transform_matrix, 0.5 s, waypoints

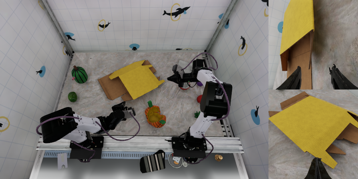R 378 -205 144, 24 86 -45, 96 -29 -3, 0. L 221 83 70, 83 -33 -44, -53 -28 -80, 39. Camera -165 -14 946, 50 4 -87, 2 -100 -3
right matrix: 0.158 0.957 0.244 0.378 0.428 -0.289 0.856 -0.205 0.890 -0.031 -0.455 0.144; gripper: 0.000
left matrix: -0.137 -0.534 0.834 0.221 -0.902 -0.281 -0.328 0.083 0.409 -0.797 -0.443 0.070; gripper: 0.039

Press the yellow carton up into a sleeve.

right matrix: 0.125 0.960 0.250 0.384 0.395 -0.279 0.875 -0.202 0.910 -0.011 -0.414 0.143
left matrix: -0.136 -0.533 0.835 0.222 -0.902 -0.282 -0.327 0.083 0.410 -0.798 -0.442 0.070; gripper: 0.038
